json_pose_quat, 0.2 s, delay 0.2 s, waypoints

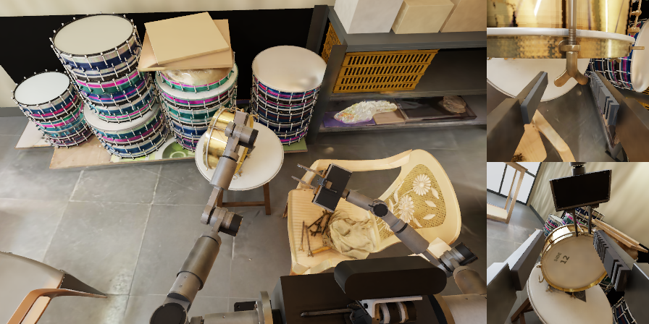R 510 -16 468, 55 84 2, 74 -49 46, 43. L 742 182 422, 59 -15 -79, 72 -33 61, 41. Camera -46 230 1328, 58 -4 -81, -7 -100 1
{"right": {"position": [0.510, -0.016, 0.468], "rotation": [0.180, -0.518, -0.471, -0.691], "gripper": 0.043}, "left": {"position": [0.742, 0.182, 0.422], "rotation": [0.240, 0.786, 0.527, 0.216], "gripper": 0.041}}

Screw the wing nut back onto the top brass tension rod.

{"right": {"position": [0.511, -0.017, 0.468], "rotation": [0.176, -0.515, -0.473, -0.693], "gripper": 0.044}, "left": {"position": [0.744, 0.178, 0.420], "rotation": [0.245, 0.784, 0.526, 0.220]}}
